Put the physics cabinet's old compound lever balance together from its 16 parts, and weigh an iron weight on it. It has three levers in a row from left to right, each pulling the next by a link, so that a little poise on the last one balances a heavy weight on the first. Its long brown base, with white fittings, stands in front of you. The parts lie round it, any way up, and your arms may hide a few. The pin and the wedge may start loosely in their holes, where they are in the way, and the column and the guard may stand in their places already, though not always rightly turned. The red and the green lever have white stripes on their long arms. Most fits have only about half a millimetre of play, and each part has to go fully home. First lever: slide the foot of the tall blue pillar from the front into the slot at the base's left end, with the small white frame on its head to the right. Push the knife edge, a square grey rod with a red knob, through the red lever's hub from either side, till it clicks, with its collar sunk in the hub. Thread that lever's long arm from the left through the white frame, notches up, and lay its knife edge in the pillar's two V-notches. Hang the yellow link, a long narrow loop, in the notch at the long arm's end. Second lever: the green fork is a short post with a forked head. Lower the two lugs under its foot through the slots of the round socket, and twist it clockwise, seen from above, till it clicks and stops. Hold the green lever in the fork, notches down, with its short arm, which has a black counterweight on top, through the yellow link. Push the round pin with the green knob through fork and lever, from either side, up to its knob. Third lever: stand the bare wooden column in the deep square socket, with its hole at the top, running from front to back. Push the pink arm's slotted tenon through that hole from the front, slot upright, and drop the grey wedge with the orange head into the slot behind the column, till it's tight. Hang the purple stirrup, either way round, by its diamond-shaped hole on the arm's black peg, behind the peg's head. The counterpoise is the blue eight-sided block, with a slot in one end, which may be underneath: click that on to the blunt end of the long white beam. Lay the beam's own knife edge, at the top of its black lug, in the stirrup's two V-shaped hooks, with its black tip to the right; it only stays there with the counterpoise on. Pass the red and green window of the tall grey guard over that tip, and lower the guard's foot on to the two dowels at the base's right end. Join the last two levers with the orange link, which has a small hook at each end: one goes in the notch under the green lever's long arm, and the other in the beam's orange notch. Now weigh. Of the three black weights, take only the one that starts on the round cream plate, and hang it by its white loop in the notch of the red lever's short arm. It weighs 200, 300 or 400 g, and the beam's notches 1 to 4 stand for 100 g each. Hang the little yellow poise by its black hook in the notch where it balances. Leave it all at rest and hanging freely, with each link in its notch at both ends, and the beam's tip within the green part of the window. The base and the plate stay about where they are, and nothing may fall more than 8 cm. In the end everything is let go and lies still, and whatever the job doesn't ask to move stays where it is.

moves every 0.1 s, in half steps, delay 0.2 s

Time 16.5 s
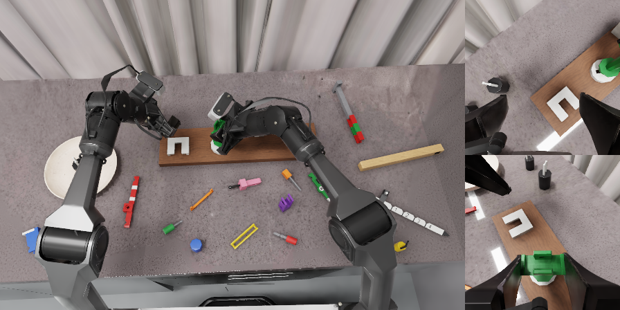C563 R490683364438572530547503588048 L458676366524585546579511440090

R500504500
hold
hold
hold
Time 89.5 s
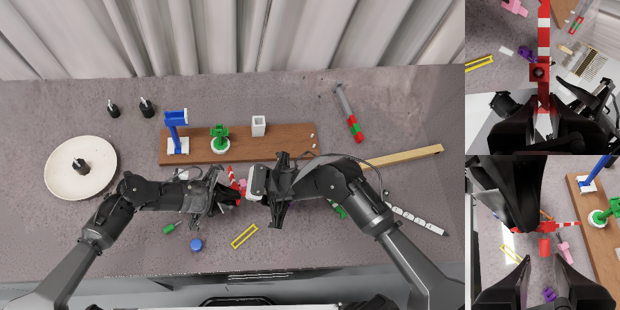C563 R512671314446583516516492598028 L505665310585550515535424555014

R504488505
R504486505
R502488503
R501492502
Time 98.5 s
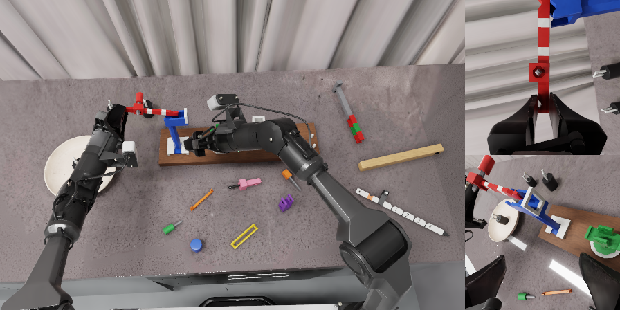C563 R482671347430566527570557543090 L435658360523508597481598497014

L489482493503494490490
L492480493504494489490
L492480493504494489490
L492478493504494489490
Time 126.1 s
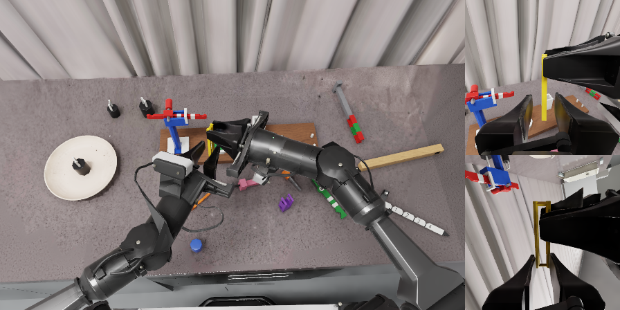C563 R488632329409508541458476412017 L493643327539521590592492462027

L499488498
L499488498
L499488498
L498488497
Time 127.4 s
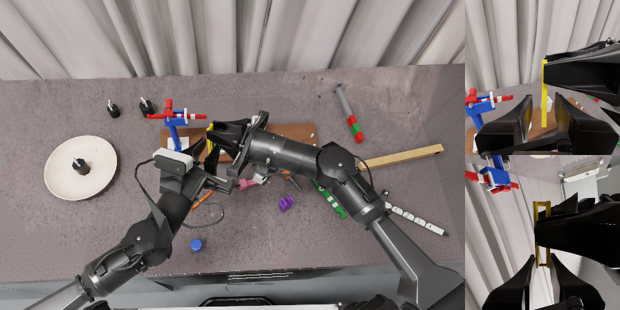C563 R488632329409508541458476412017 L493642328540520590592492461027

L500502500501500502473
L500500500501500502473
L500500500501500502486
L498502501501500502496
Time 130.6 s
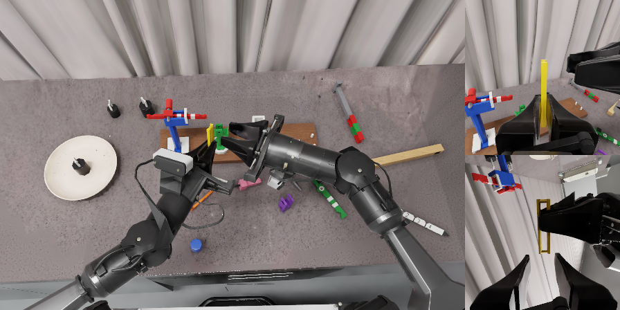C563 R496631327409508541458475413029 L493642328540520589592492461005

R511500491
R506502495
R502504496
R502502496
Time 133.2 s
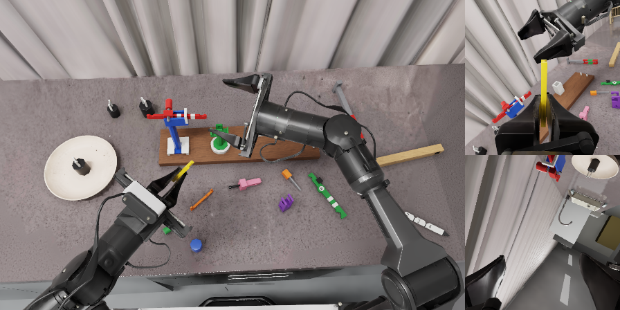C563 R491630342407507536470541414090 L479639309553521582570543443005

R491508550552496482500 L537414489541522462495
R491510550552496479500 L519410505539510456495
R492510547552496479500 L508414514535504454495
R495500529538498487500 L504434515525498460495
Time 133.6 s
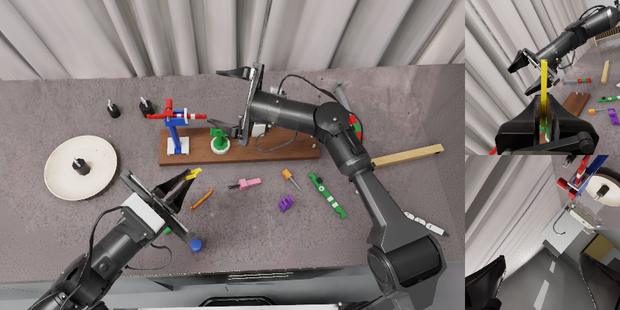C563 R489635351407509535479563426090 L484631307564501577567549444005

R498502527538498487500 L483440534518486458495
R499506531542498485500 L467446552517476454495
R500512528540498483500 L451454570516466452495
R500518523534498485500 L437460578513458452495
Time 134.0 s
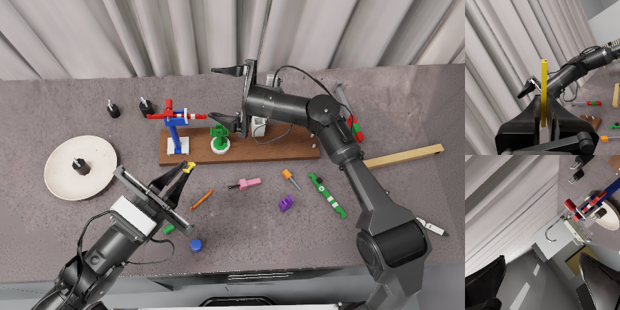C563 R488640358407512534487578438090 L484623308563481575573545449005

R502504509524498491500 L427478586508454455495
R503488500518500496500 L423494589502450458495
R505476496513500500500 L425514585499448463495
R503474495510500500500 L428526583498448468495
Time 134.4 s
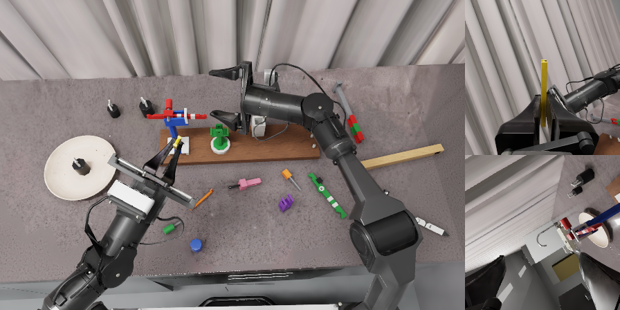C563 R488646362407515534495585448090 L479621319546470583587532464005

R503474495508500501500 L442524562499458476495
R502472493508500501500 L454536554496462482495
R502474493508500501500 L461546554493462485495
R502478493507500502500 L465550553491462489495
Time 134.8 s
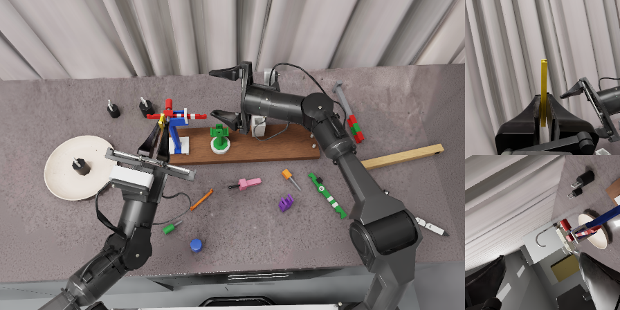C563 R488646363407515534496586449090 L472626331523469592596519482005

R502482496 L477556549490464490495
R500488497 L488554543491468492495
R502492499 L495556539491470495495
R500496500 L490532526498476497495
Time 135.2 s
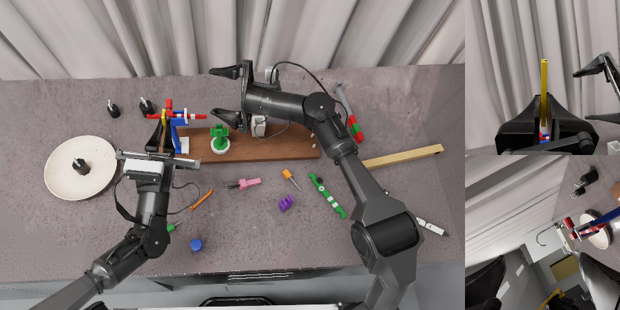C563 R488644362407514534496588452090 L470637339509478597599515494005

L498532520497480500495
L509534518497482500495
L521546519496482501495
L526552517494484502495
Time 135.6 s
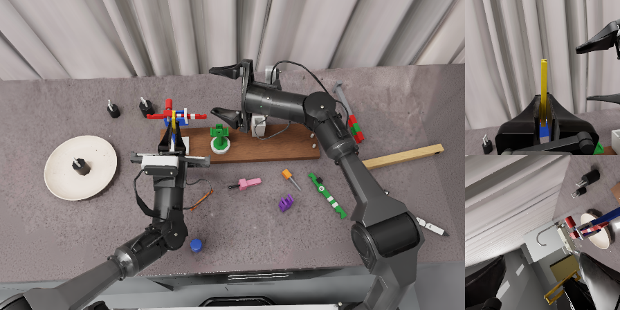C563 R488644362407514534495588452090 L473648344501486599599514501005

L530550512494488502495
L533546510497490502495
L533542512497492502495
L532540515498492501495
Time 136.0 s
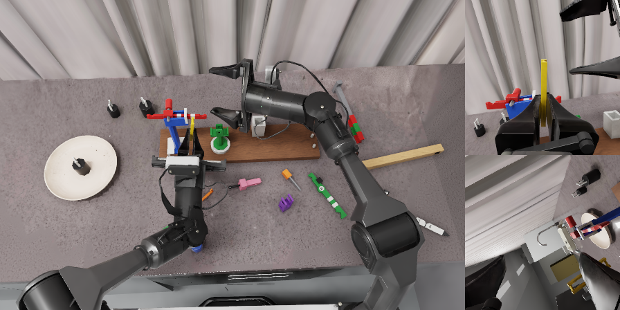C563 R488643362407513534495588452090 L481660347500496600599517501005

L524528514501492502495
L511518527506492498495
L498506540509492498495
L486492534512490496495
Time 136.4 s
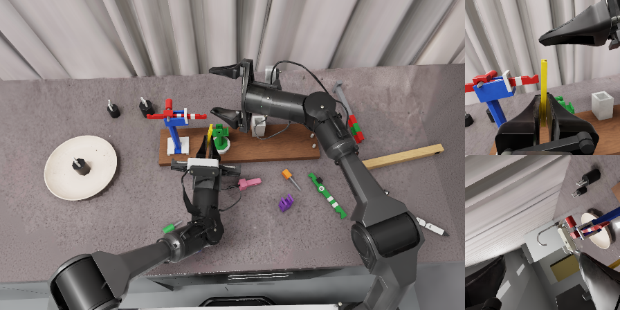C563 R488643362407513534495588452090 L489672349501504600598521498005

L480482533513492497495
L479478535515490496495
L480472526515492496495
L480470526515492496495
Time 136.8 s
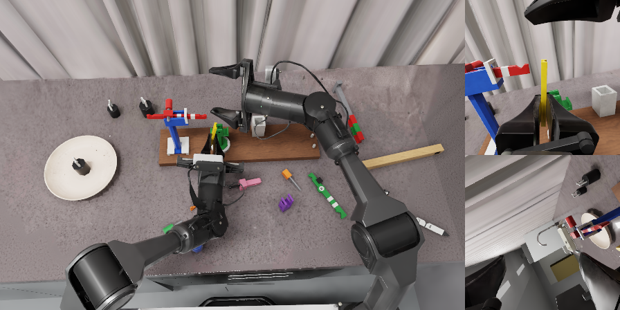C563 R488643362407513534495588452090 L490677354500506600598521498005

L479470525515492496495
L477468526515490496495
L476464519515490496495
L478462517515490496495
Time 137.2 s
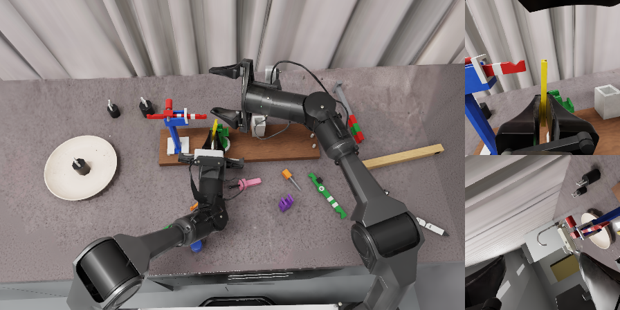C563 R488643362407513534495588452090 L491680358501506600598521498005

L479464519516492495495
L480466523516492495495
L480468526515492496495
L477468526515492496495
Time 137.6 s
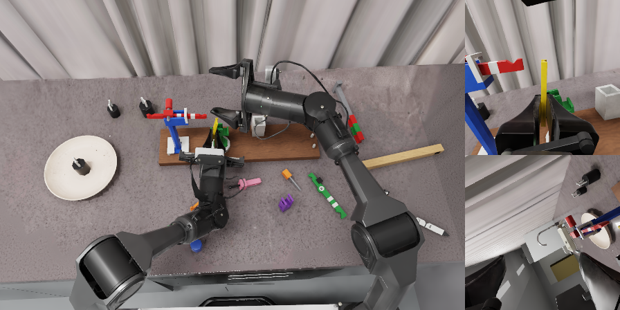C563 R488643362407513534495588452090 L491680359501506600598520498005

L475466523515490496495
L474466518515490496495
L474466516513490497495
L474466513513492497495
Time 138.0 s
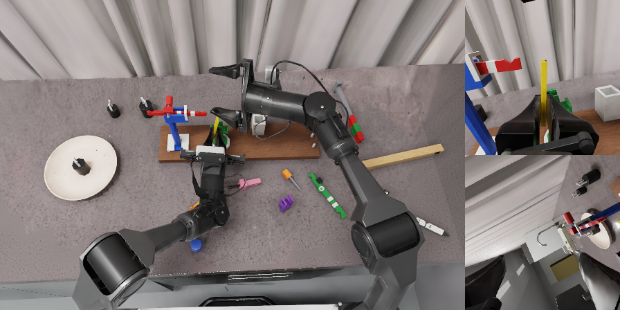C563 R488643362407513534495588452090 L491681360501505600598520498005

L474466513513492497495
L474466513513490497495
L474466513513490497495
L474466513513490497495
L474466513513492497495
L474466513513490497495
L474466513513490497495
L476466511513492497495
L474466513513490497495
L500500500500500500495
hold
L497496502
L494496502
L492496503
L492496503
L492496503
L494496502
L494496502
L495496497
L494494489
L494494482
L494492477
L486478483507496499495
L477458493513494497495
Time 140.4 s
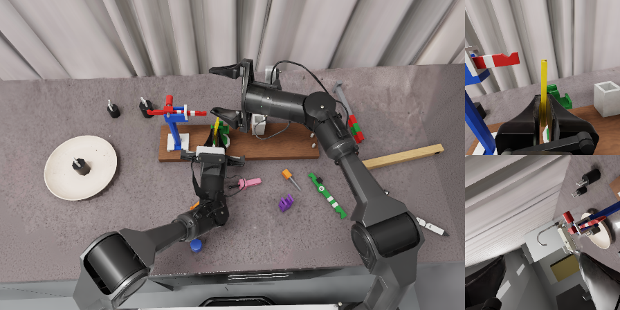C563 R488643362407513534495588452090 L492683360502508600598521496005

L461444503519488495495
L457436506522488493495
L453432509525488493495
L451428509525486493495
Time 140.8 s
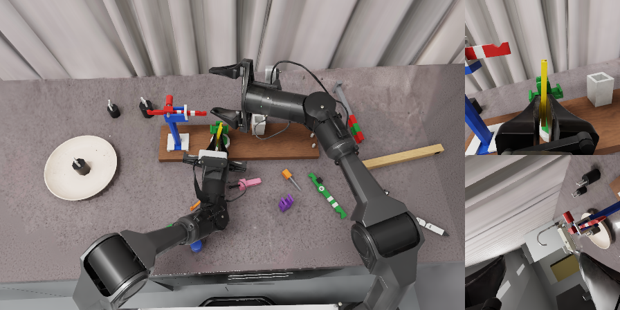C563 R488643362407513534495588452090 L493685358504511599597522493005

L457432506523486494495
L461436503522488495495
L466442502521488494495
L467442500519488495495
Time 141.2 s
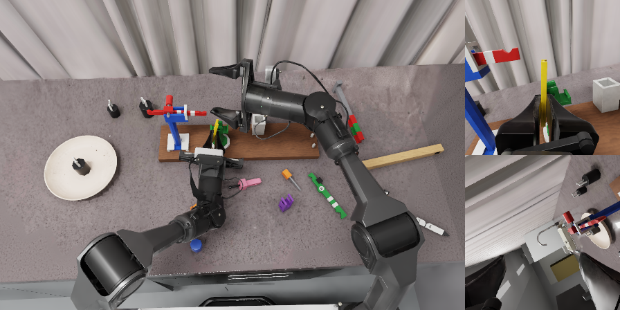C563 R488643362407513534495588452090 L491683359504508600598521495005

L466444499519488495495
L467444500519488495495
L472452500518490496495
L479468499513492497495
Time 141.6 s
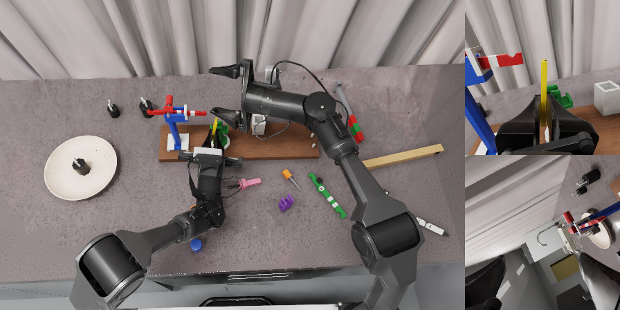C563 R488643362407513534495588452090 L490681360503506600598520496005

L489484499507496499495
L494494499
L500500500
hold
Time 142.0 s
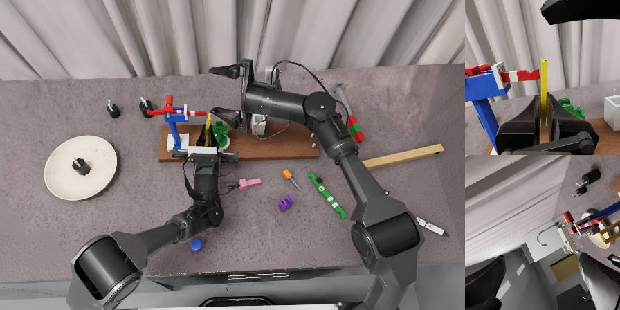C563 R488643362407513534495588452090 L487676360499499600598519501005

hold
L504502502
L507502505
L511504507498502501495
L513504510
L511504514
L509506518
L507508522
L507506522
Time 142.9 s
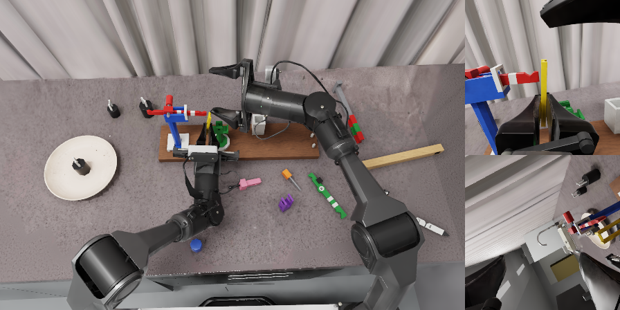C563 R488643362407513534495588452090 L487675361499499600598519502005

L507506522
L509506521
L508506517
L509506511
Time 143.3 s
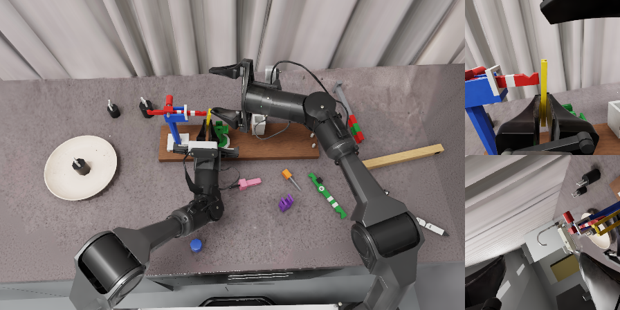C563 R488643362407513534495588452090 L487676363499499600598519502005

L508504507
L508504507
L508504507
L505504503
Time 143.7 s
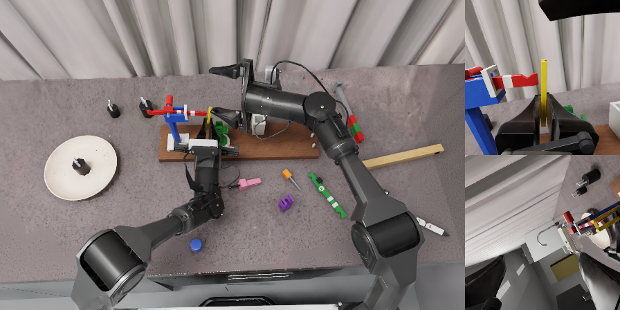C563 R488643362407513534495588452090 L487676365499499600598519501005

L504502502
hold
hold
hold
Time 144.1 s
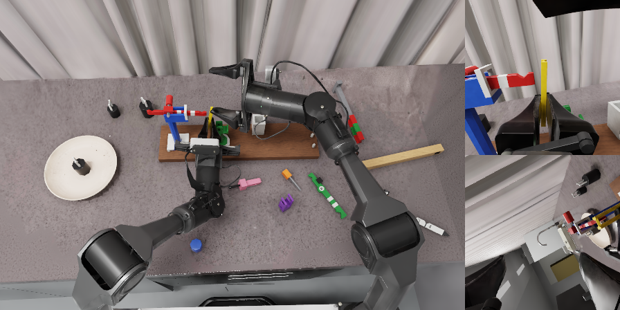C563 R488643362407513534495588452090 L488676365500500600598519500005

hold
L494502499501500494495
L490504500500500487495
L487506500501500482495
L483506498500500477495
L482506496500500474495
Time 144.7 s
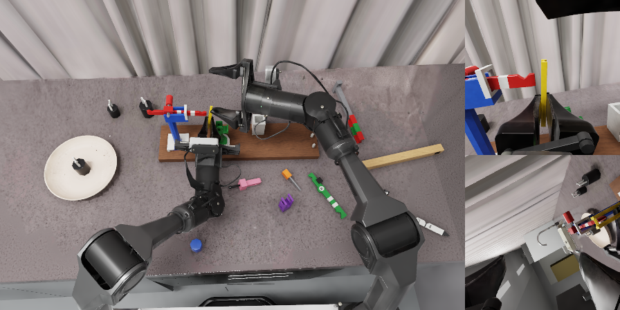C563 R488643362407513534495588452090 L488676366500499600599516501005

L482504496500500474495
L486502496501500482495
L489502496501500489495
L491502495
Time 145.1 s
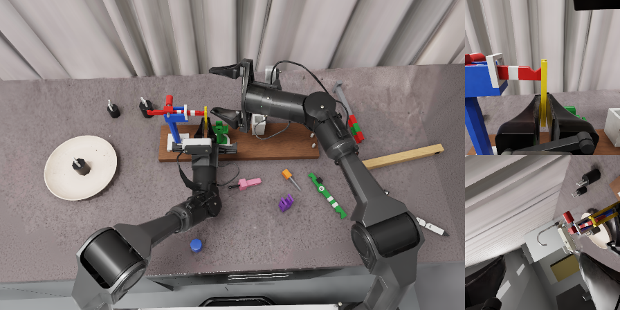C563 R488643362407513534495588452090 L486677366499500600600504501005

L491502495
L491506495
L491508495
L491508495
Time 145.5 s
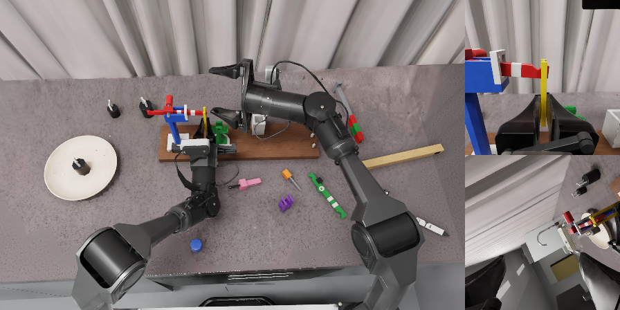C563 R488643362407513534495588452090 L486678366500500600600501500005

L492506496
L492504496
L492506496
L492506496
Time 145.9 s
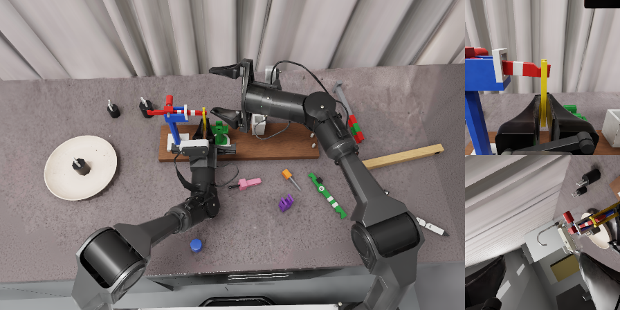C563 R488643362407513534495588452090 L486678366500499600600500500005

L493504498
L496502498
hold
hold
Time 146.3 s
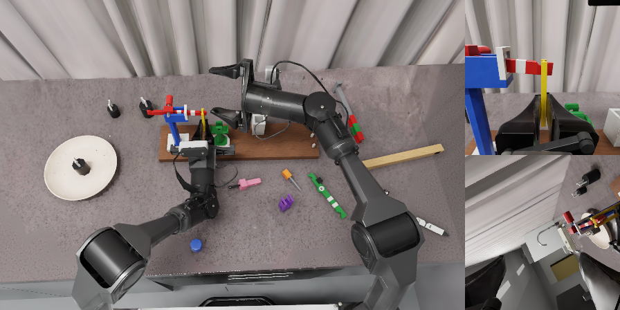C563 R488643362407513534495588452090 L485678365499499600600500501005

L500500500500500500514
L500500500500500500514
L500500500500500500511
hold
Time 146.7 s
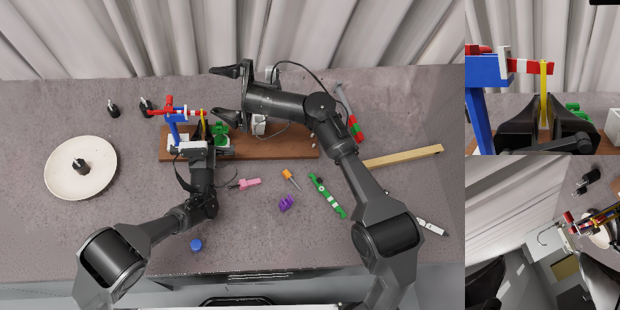C563 R488643362407513534495588452090 L485679365499499600600500501012

hold
hold
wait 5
R506510498505500493460 L501500492
R512522496509498485460 L500502484
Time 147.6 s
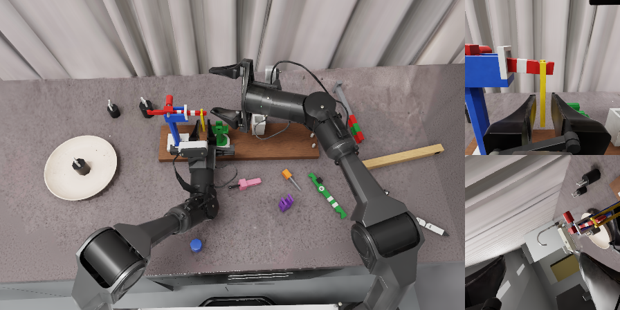C563 R488643362407513534495588452090 L485679365499499600600500501018

R523540490516496472462 L502502468
R533556487521496463481 L506498452
R542566482525494457493 L505492442
R546570481527492453500 L501492440
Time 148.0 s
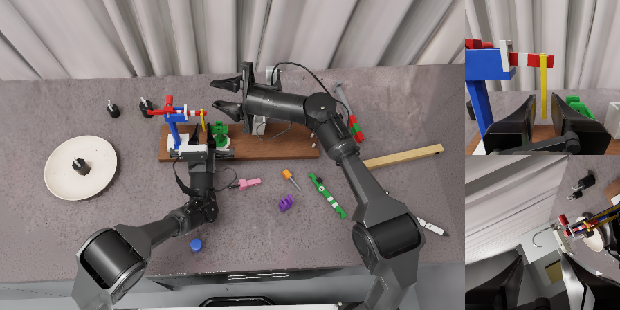C563 R490646361408518534502590456042 L485680362499500600600502501018

R551572480526490452500 L499492460
R552574479526488452500 L497492480
R557574478523488451500 L494490492
R559576481523488451500 L495490494
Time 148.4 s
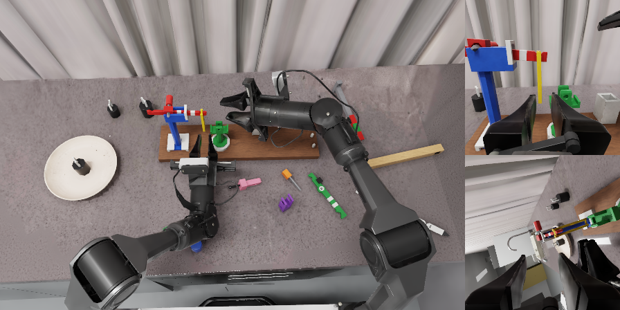C563 R497656358412535532525592469039 L486680355501500600600502499018

R563576480520486451500 L495490494
R566576481520486451500 L495490494
R569576478519484449500 L495490497
R574576477519484449500 L493490498
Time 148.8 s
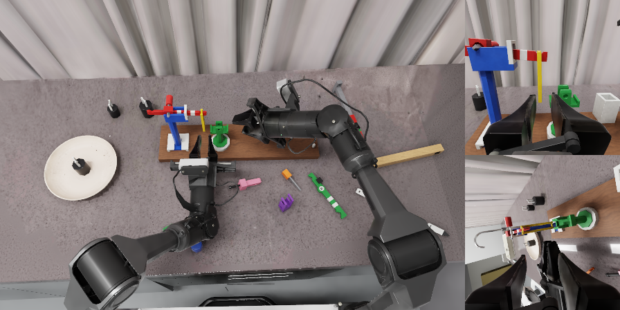C563 R505665353419551529549586483039 L486680354501501600600501499018

R577576478517482451500 L494490499
R579576478514482450500 L494490499
R558558487510488464500 L494492499
R562558484509486463500 L494492499
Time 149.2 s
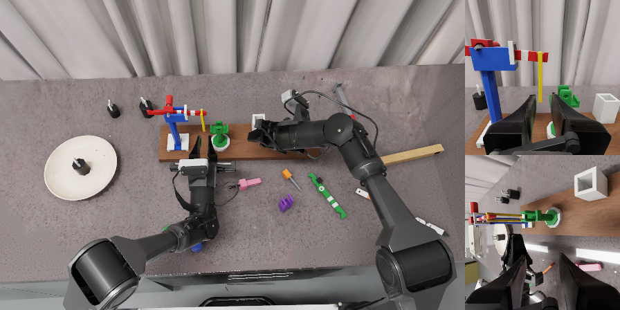C563 R516674348430566527569573498039 L486680354500501600600501500018

R568562482509484460500 L494492499
R558554487507488467500 L496490501
R566558483504486463500 L496490501
R573560480506484459500 L494490499
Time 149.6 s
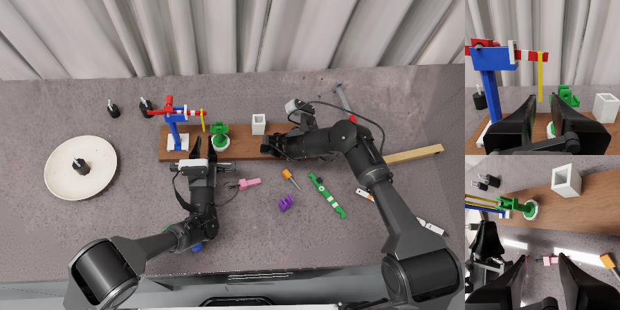C563 R524680344440576525580560509039 L486680354500501600600501500018

R562554484503486465500 L496490501
R569556481503484462500 L496492501
R577558478502482458500 L496492501
R568554482501486463500 L496492501
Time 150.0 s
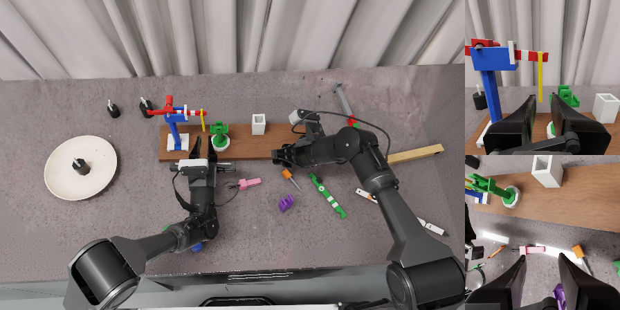C563 R532684341450583524587547518039 L486680354500501600600501500018

R573554480500484462500 L494492499
R583556475500482459500 L494492499
R571550480499484463500 L494492499
R578552476497482461500 L494492499
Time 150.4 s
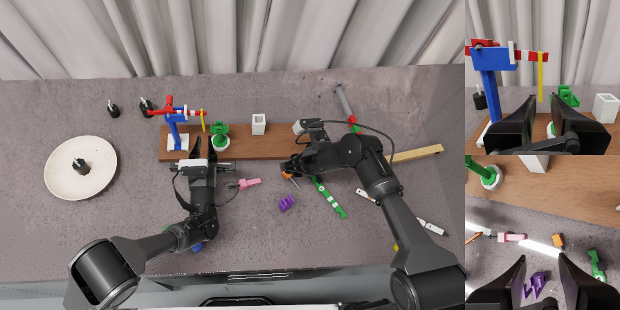C563 R541688337461590522591532527039 L486680354500501600600501500018

R581552474496480460500 L494492499
R575548476496484462500 L494490499
R572546478494484464500 L494492499
R569542481494486467500 L494492499
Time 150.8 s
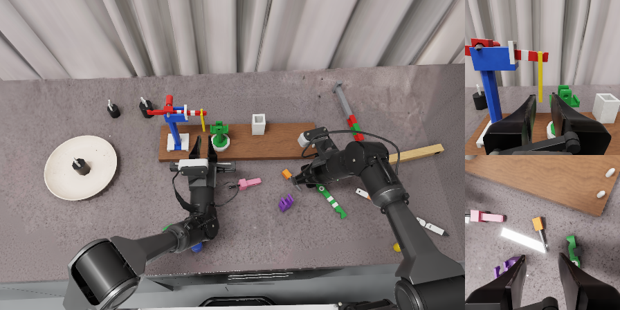C563 R550692332473594520591518537039 L486680354500501600600501500018

R568542479492486468500 L494492499
R562540482494488469500 L494490499
R553536486492490473500 L494490499
R548534490493492475500 L496492501
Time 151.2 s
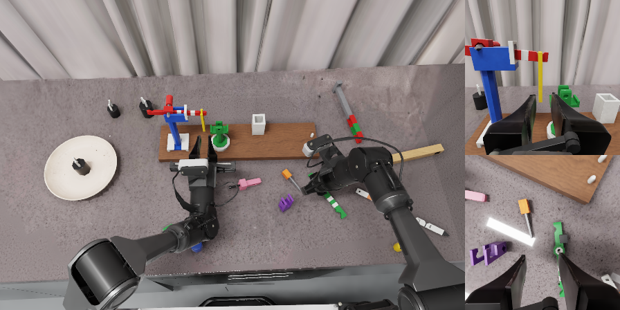C563 R556694329482597518589508544039 L486680354500501600600501500018

R547534491493492478500 L496492501
R547534491493494478500 L494490499
R548534490493494478500 L494490499
R548534490491494476500 L494492499
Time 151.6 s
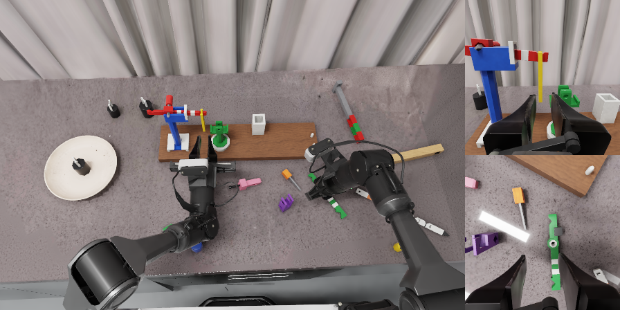C563 R559695327487598517588504547039 L486680354500501600600501500018

R545532490493494478500 L494492499
R541530493492494481500 L494490499
R535530495492496483500 L494492499
R533530497492498483500 L496492501
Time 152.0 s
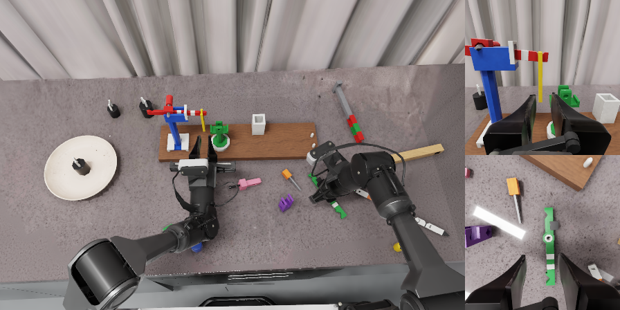C563 R562695326490598516587500550039 L486680354500501600600501500018

R532528498492498483500 L494490499
R532528498493498485500 L494492499
R530528496493498485500 L496492501
R524526499493500488500 L494490499
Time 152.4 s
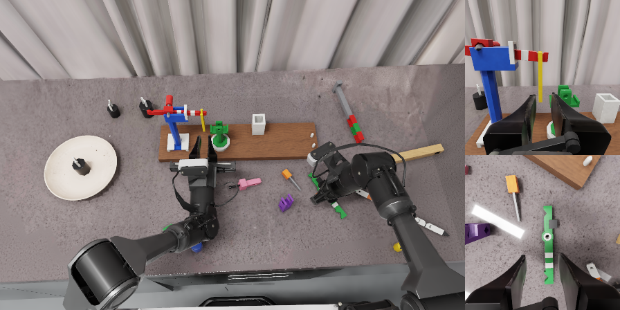C563 R563695326491598516586499551039 L486680354500501600600501500018

R517520502495500491500 L494490499
R510512503 L494492499
R504504502 L494492499
L494490499
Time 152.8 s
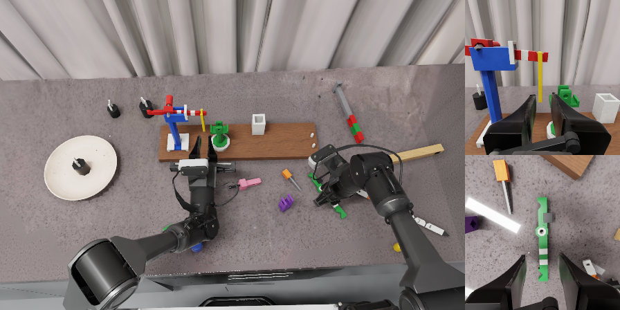C563 R566698325496599513586496552039 L486680354500501600600501500018

L494490499
L494492499
L494492499
L494492499
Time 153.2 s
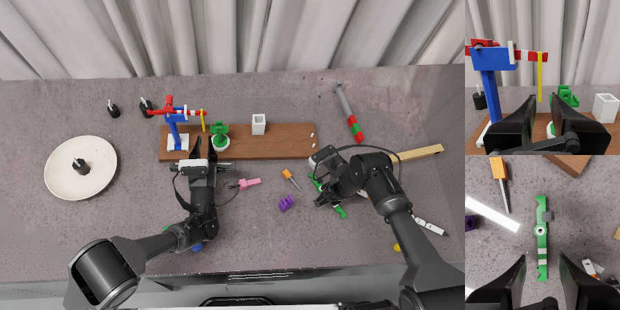C563 R566699325497599513586496551039 L486680354500501600600501500018

R501516502494500499500 L494492499
R501532502489500499500 L493492501
R501526502492500499500 L493490501
R500526500492498499500 L493490501
R500524500492498499500 L493492501
